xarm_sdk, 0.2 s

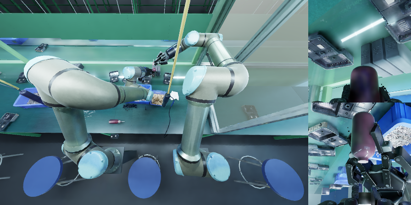R 698 3 230, -31 85 -43, -94 -34 0, 18. L 694 15 141, 63 -52 -57, 64 77 0, 37. Camera 75 4 756, 45 1 -89, 1 -100 0
right.set_servo_cartesian([697.9, 2.9, 229.9, -179.6, 64.8, -69.6])
right.set_gripper_position(173)
left.set_servo_cartesian([694.3, 15.4, 141.3, -179.8, 54.9, 140.6])
left.set_gripper_position(361)

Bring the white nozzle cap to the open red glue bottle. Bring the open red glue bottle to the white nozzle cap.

right.set_servo_cartesian([697.7, 2.1, 230.2, -179.6, 64.9, -69.6])
right.set_gripper_position(0)
left.set_servo_cartesian([694.5, 15.6, 141.3, -179.9, 54.9, 140.6])
left.set_gripper_position(0)
